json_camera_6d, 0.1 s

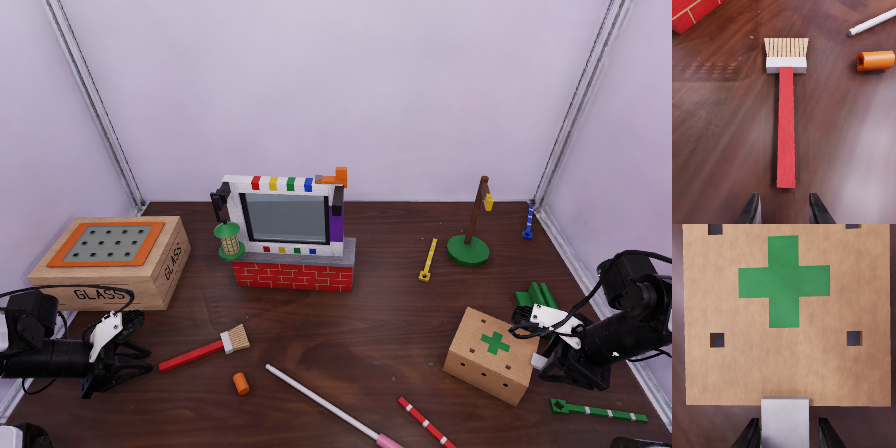R 354 236 639, -34 58 75, 52 -55 66, 36. L -344 245 685, 70 26 66, 44 57 -70, 30. Camera 663, -1 -77 -64
{"right": {"position": [0.354, 0.236, 0.639], "rotation": [-0.787, -0.606, 0.113, 0.517, -0.548, 0.657], "gripper": 0.036}, "left": {"position": [-0.344, 0.245, 0.685], "rotation": [0.558, -0.780, -0.282, 0.440, 0.567, -0.696], "gripper": 0.030}}

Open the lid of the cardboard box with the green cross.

{"right": {"position": [0.353, 0.234, 0.638], "rotation": [-0.783, -0.611, 0.116, 0.524, -0.548, 0.652], "gripper": 0.031}, "left": {"position": [-0.344, 0.245, 0.685], "rotation": [0.557, -0.781, -0.284, 0.440, 0.567, -0.697], "gripper": 0.030}}
